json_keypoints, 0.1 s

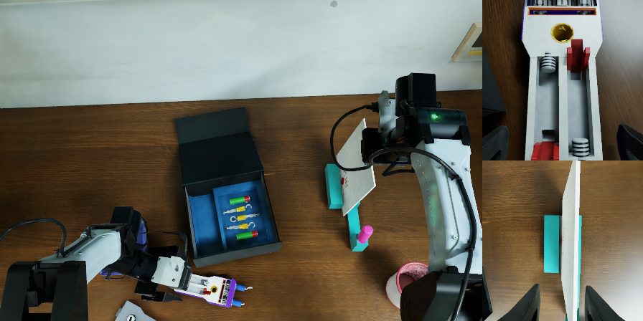R 450 -280 225, 36 6 -93, -5 -99 -9, 30. L 247 135 21, -18 -63 -76, -97 25 2, 70. Camera 60 -7 941, 47 0 -88, -3 -100 -1
{"right": {"points": [407.1, -287.4, 336.5, 450.9, -254.8, 226.7, 448.5, -304.4, 222.4]}, "left": {"points": [268.2, 209.8, 111.9, 203.3, 145.9, 21.8, 290.4, 123.3, 20.0]}}

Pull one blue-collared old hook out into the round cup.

{"right": {"points": [407.1, -287.4, 336.3, 450.9, -254.7, 226.6, 448.5, -304.5, 222.2]}, "left": {"points": [267.3, 210.1, 110.9, 202.1, 146.9, 20.3, 289.3, 124.2, 18.2]}}
